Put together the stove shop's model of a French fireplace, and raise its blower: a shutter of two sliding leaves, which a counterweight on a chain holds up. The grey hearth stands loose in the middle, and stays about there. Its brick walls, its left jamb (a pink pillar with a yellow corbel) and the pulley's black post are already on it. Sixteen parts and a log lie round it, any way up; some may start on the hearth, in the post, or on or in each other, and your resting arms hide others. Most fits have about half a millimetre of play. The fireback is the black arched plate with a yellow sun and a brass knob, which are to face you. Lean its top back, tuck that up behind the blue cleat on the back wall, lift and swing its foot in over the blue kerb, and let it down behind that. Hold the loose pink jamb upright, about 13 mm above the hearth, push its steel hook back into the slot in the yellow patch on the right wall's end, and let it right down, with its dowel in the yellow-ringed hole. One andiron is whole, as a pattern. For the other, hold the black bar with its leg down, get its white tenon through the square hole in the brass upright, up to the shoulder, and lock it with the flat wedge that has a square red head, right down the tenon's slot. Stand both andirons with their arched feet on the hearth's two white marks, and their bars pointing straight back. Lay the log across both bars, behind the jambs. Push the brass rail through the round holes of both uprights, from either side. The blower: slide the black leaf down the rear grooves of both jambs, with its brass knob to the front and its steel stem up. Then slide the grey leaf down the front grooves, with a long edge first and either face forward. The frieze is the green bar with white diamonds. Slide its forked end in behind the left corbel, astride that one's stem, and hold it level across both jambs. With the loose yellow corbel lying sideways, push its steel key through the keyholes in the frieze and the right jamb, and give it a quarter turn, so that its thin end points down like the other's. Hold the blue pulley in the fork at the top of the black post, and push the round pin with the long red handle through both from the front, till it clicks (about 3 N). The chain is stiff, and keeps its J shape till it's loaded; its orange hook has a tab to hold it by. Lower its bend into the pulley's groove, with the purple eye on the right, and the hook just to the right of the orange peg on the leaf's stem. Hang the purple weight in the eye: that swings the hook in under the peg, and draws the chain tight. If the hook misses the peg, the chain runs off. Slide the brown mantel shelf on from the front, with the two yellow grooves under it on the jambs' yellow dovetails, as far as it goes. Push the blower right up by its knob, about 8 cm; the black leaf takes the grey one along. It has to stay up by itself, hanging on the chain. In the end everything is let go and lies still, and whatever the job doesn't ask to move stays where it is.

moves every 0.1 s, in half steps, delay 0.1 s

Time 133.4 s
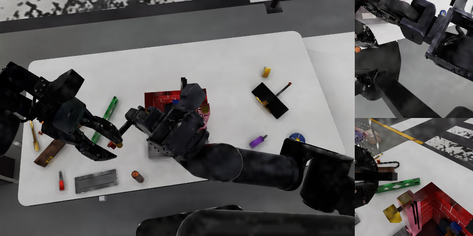C569 R466669317444572540558569457014e581644269 L463647288563571468479476405035e395603227

L480510516525524516500
Re504490517 L480512516523524516500
Re504488519 L483512512523524516500
L486518515523524516500
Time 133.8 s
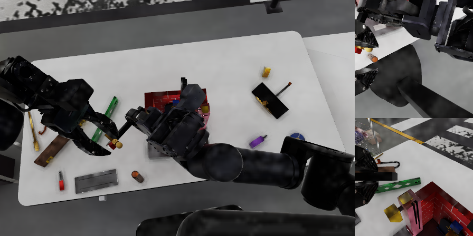C569 R466669317443572540558569457014e581643270 L459649291548583471464489407035e395600230

L488520514523524516500
L491522512521522513500e497482505
L493520511518520512500e495480505
L487518509514516512500
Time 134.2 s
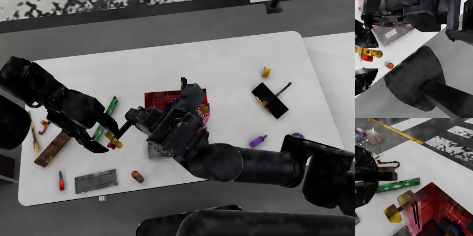C569 R466669317444572540558569457014e581643271 L457653294535591479449499414035e395599231

L494514507511512507500
Re503490515 L497512505509510506500
Re503490515 L499512506511510507500
L501512506511510507500
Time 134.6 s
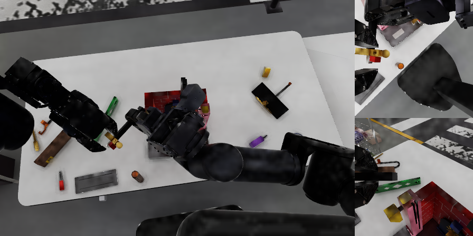C569 R466669317443572540558569457014e582642272 L455656296527595484442503419035e395598232

L499514506509510506500e498486501
L500510502505506503500e496484501
L494502499
hold
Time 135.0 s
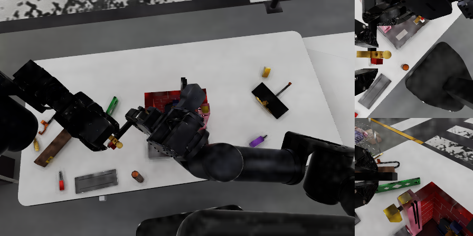C569 R466669317444572540558569457014e582642273 L455658297523597487437505422035e394597232

hold
hold
hold
L504514501
L508526500502500499500
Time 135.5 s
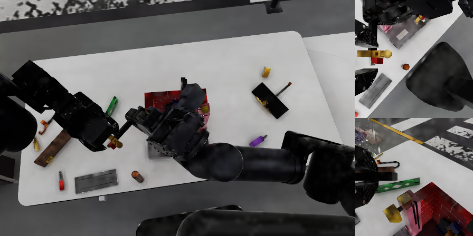C569 R466669317444572540558569457014e582641273 L455659297523597488437505422035e394597232

L509530496502502500500
L507524496
L507518496
L505514497
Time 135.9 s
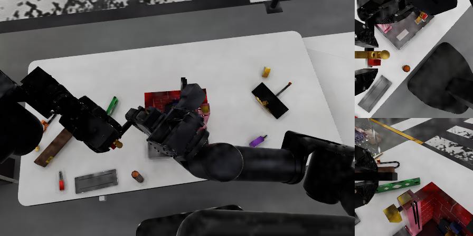C569 R466669317444572540558569457014e582641273 L456663297522597489437506423035e395598232

L505514497
L505516497
L505518497500500498500
L505516497
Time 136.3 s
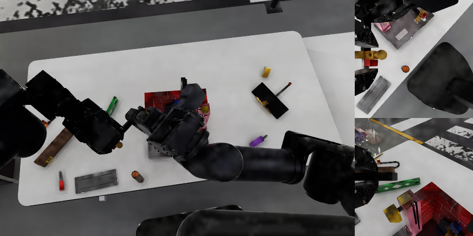C569 R466669317444572540558569457014e582641273 L457666297522597490437506423035e395599232

L500510498500500500464
L499504498500500502464
L500502500500500500474
L500502500500500500474
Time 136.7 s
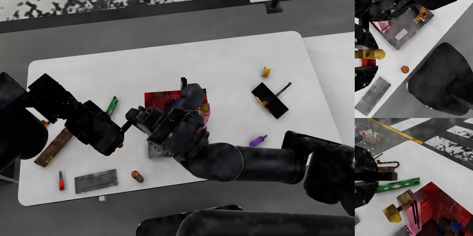C569 R467669317444572540558569457014e582641273 L457667297522597490436507423026e395599231

L500502500500500500474
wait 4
R499500498500500500514
R499500498500500500508
R498500500500500500506
R502504500
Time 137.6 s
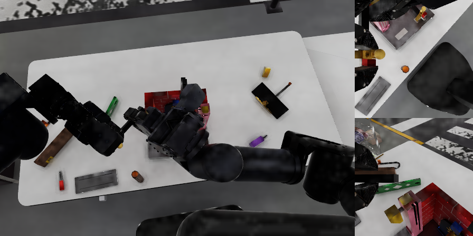C569 R466668316443572540558569457021e582641273 L457668296522597490437506423026e395599231

R502504500
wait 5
R519478490
R536458478
R527464482
R538476489506490499500
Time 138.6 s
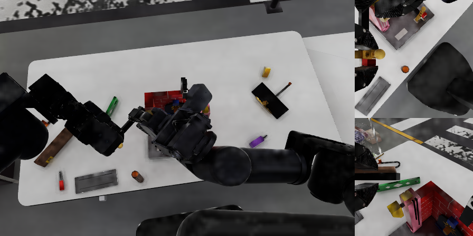C569 R470664314444572540558569457021e586641273 L457668296522597490436507423026e395599231

R560480492511482498500
R567480496511482498500
R567484496515480497500 L524510485497494489490
R569490494519478498500 L548522472495488478490
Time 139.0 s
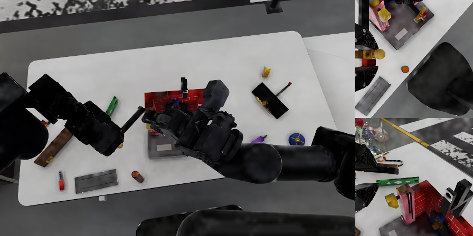C569 R481661312440570538564571469021e600636274 L458668296524597490437508423026e395599231

R561496494515482497500 L543528467494490480490
R560500490517484496500 L545530468494490480490
R564502489521482497500 L553532468493486478490
R556506489517484496500 L542530469492490482490
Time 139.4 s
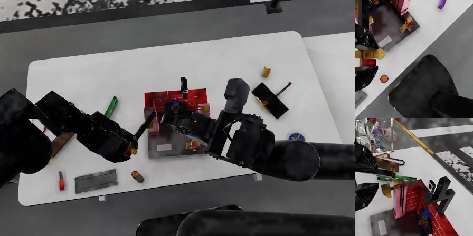C569 R494660311436566539567573488021e618627271 L469672292540591491446515417026e394601228

R555510486520486494500 L540534479491490479490
R560512482526482496500 L548542487490486475490
R550518481516488494500 L534536488492490484490
R549522483516490492500 L533540491492490484490
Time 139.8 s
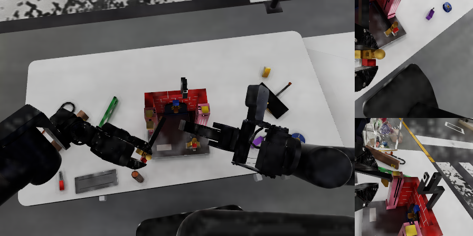C569 R505661309433561542570571507021e632617265 L478678289555583490456519412026e395605226

R557520479524484493500 L542546504491484477490
R550524481516488492500 L530544497490488483490
R548524479516490492500e531466466 L524546502490488483490
R555522478525486492500 L530552511489482479490
